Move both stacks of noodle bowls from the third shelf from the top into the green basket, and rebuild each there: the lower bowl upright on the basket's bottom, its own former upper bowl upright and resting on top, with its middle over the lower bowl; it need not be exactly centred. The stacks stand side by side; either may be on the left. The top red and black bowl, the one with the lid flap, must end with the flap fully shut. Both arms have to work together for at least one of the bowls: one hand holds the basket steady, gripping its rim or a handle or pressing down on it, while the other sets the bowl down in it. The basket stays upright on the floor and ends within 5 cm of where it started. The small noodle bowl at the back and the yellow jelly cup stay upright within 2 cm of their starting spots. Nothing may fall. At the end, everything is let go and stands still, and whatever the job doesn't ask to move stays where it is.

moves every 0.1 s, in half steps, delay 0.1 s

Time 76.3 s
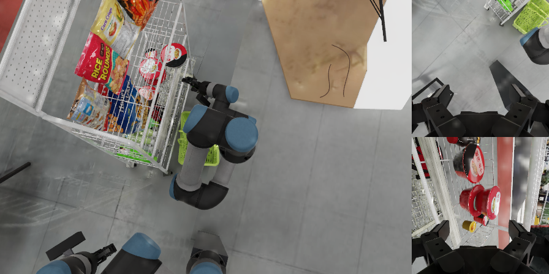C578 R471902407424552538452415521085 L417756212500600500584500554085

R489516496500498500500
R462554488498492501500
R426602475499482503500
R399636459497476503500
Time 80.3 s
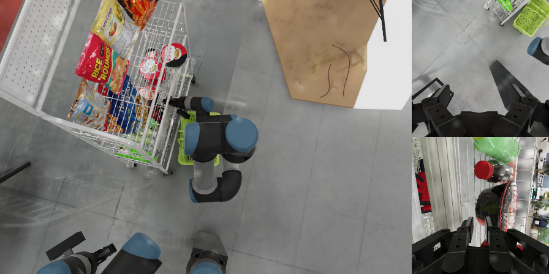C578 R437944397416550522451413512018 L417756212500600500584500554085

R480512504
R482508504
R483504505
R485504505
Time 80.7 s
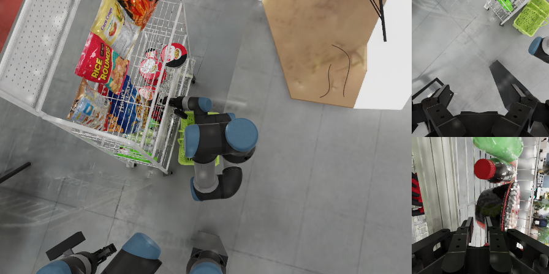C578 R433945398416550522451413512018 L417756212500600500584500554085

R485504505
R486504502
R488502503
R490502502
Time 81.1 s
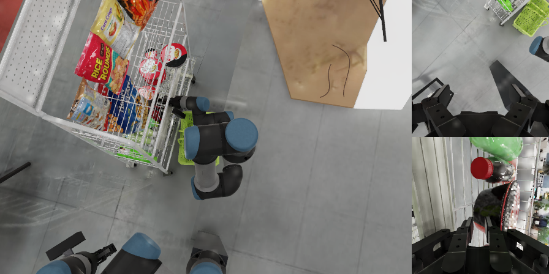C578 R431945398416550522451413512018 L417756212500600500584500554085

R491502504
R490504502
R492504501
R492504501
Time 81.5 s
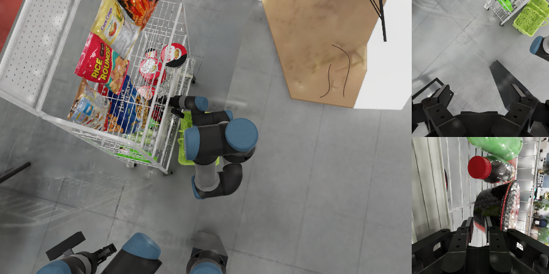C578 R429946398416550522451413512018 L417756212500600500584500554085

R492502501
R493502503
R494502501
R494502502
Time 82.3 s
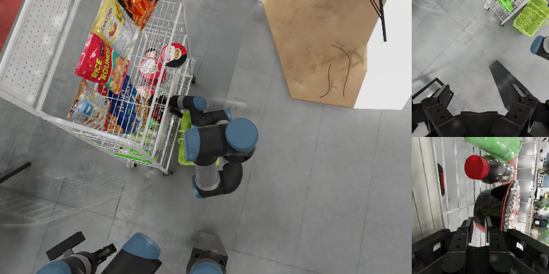C578 R427946399416550522451414512018 L417756212500600500584500554085

R492504501
R493502503
R494502501
hold
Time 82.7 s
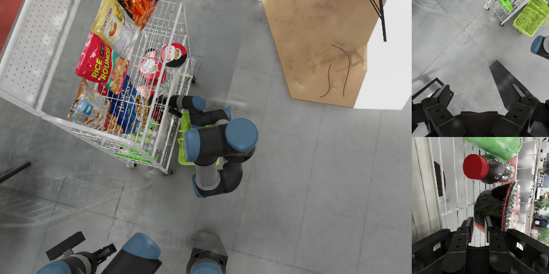C578 R426946399416550522451414512018 L417756212500600500584500554085

hold
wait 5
R493502503
R486502504
R488502503
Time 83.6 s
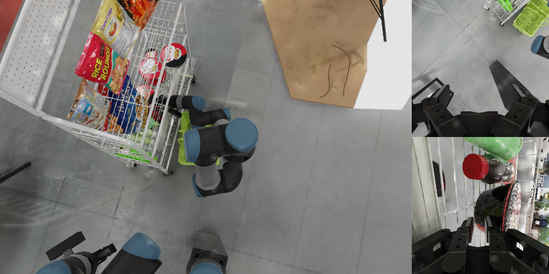C578 R426947399416550521451414513018 L417756212500600500584500554085

R500500500
R500500500
R510500498
hold
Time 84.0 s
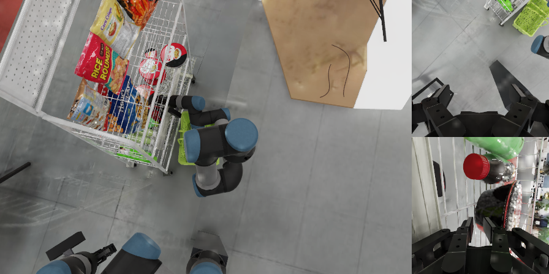C578 R426947399416550521451414512018 L417756212500600500584500554085

hold
hold
R502490499
R500482500
R500476500
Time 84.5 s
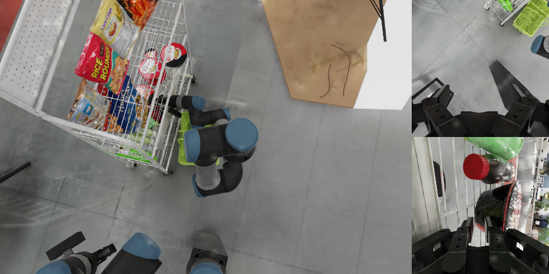C578 R426945399416550521451414512018 L417756212500600500584500554085

R500478500
R499478498
R499480498
R499480498
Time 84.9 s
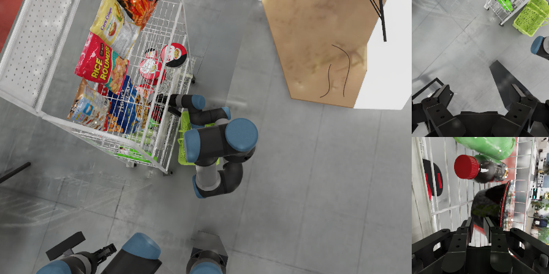C578 R426942399416550522451414512018 L417756212500600500584500554085

R497478499499500503500
R496478500
R494476501
R496476500501500502500
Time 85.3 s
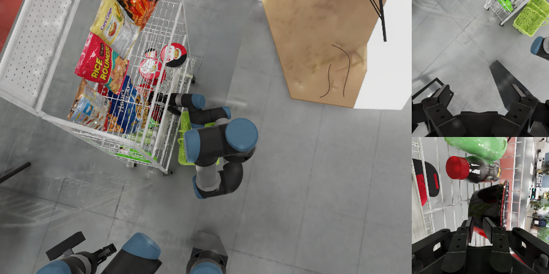C578 R425938400416550521452413513018 L417756212500600500584500554085

R494478501502500504508
R491482500502500504508
R489484500502500504516
R487486501501500502509
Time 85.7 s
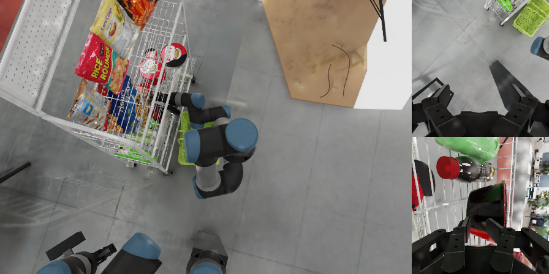C578 R424935400415548522454412512028 L417756212500600500584500554085

R486488504502500504516
R486490504502500504509
R490494502502500504508
R492496501501500502510
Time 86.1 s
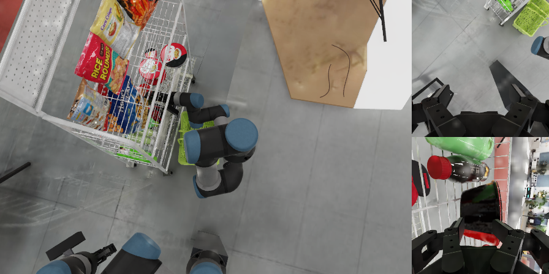C578 R422933400414546523456411512044 L417756212500600500584500554085

R492498501501500502509
R490498502501500502508
R490498502499498503507
R490500502499498503507
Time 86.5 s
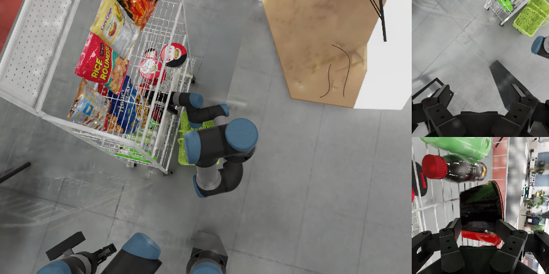C578 R421933401414545523457411511054 L417756212500600500584500554085

R491500500501500502506
R494500501
R494500501501500502500
R494500501
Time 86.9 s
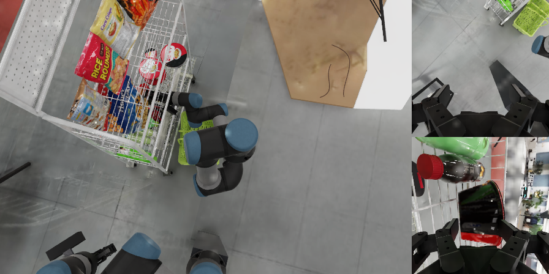C578 R420933401413543523458410511060 L417756212500600500584500554085

R494500501499500503509
R494500501500500500509
R494500501500500500508
R494500501
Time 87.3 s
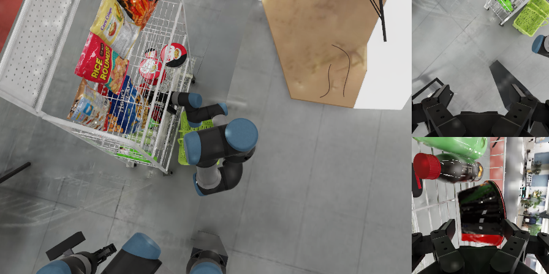C578 R419932401413543523458410511069 L417756212500600500584500554085

R494500501
R494500501
R492500501
R494500501
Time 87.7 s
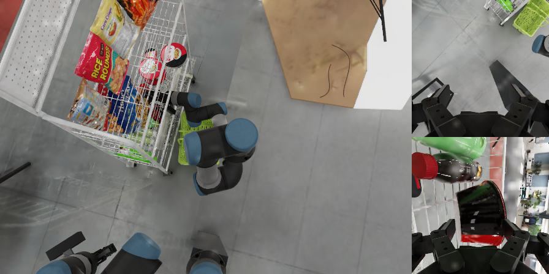C578 R418932401413543523458410511069 L417756212500600500584500554085

R496502500
hold
hold
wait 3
R494492502500500504516
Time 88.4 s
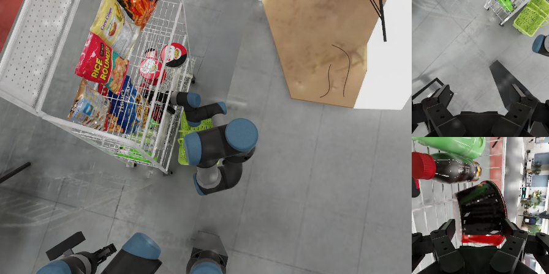C578 R417932401413543523459410511070 L417756212500600500584500554085

R487484506501498506516
R489486505501498506515
R494494502
R492504501496500491500
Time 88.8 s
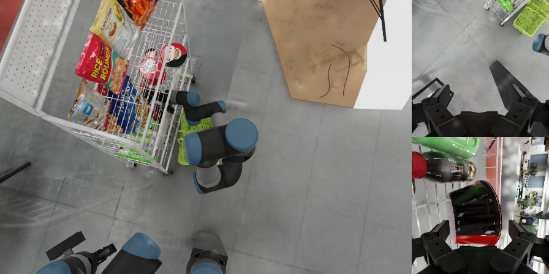C578 R416930402411540522461408510085 L417756212500600500584500554085

R485510505494500481500
R491514504495500478500
R503516501497500484500
R511514500499500487500
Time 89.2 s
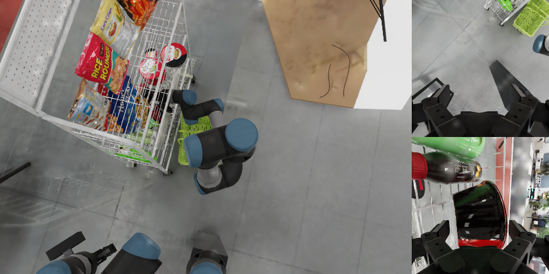C578 R415933403416551521451414514085 L417756212500600500584500554085

R506510498499500492500
R506508498499500494500
R505510496499500494500
R507512497499500494500
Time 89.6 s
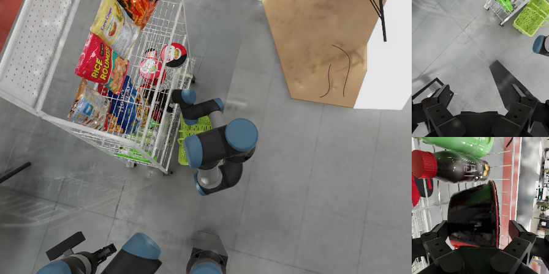C578 R416936402420556520446417515085 L417756212500600500584500554085

R506512498499500494500
R506510498499500494500
R504506498
R503504497
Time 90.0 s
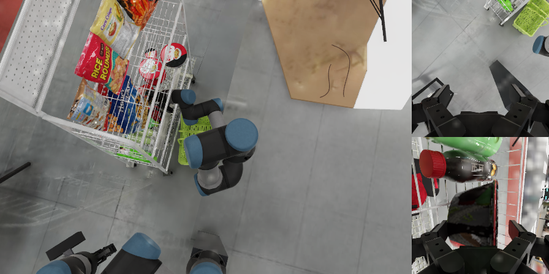C578 R417938402422559520443419515085 L417756212500600500584500554085

R501504497499498498500
R503508497
R504508498
R502506499499500498500
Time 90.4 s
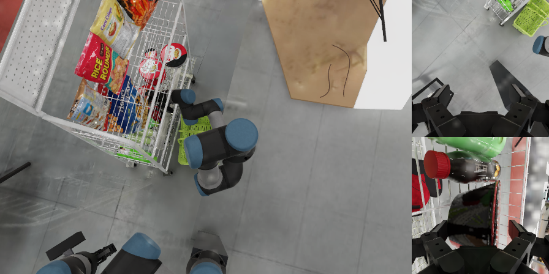C578 R417939402422560519442420515085 L417756212500600500584500554085

R502506499
R502504499
R503502501501500497500
R503504501
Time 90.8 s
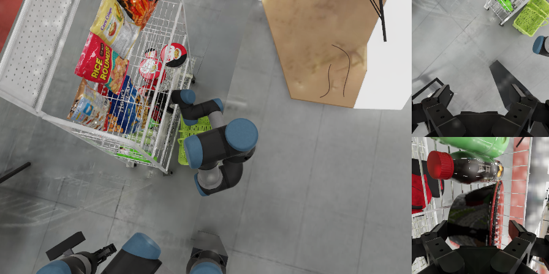C578 R417940402423561519441421516085 L417756212500600500584500554085

R503504501
R502504499
hold
R503504501499500498500
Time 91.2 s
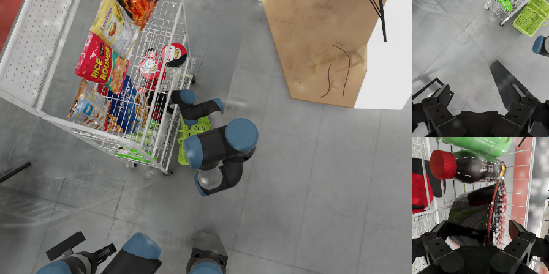C578 R417941402423561519441421516085 L417756212500600500584500554085

R503504501
R503506501
hold
hold
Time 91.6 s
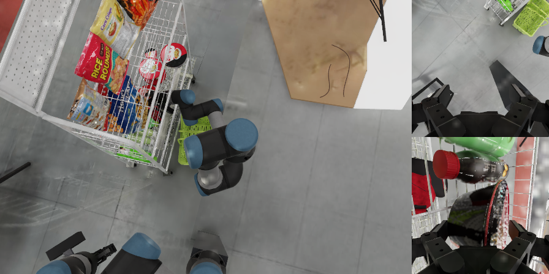C578 R418942401424562518440422516085 L417756212500600500584500554085

hold
hold
hold
R501500502501500497473
R501500502501500497473
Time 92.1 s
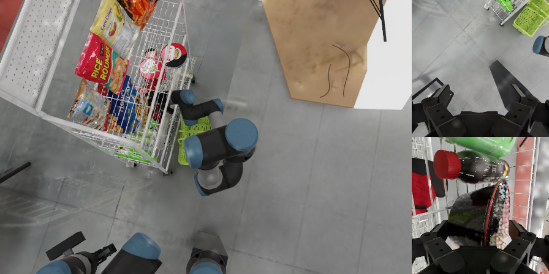C578 R418942402424562519440422516082 L417756212500600500584500554085

R500498500500500500476
R500498500500500500484
R500498500500500500484
R502500499500500500484
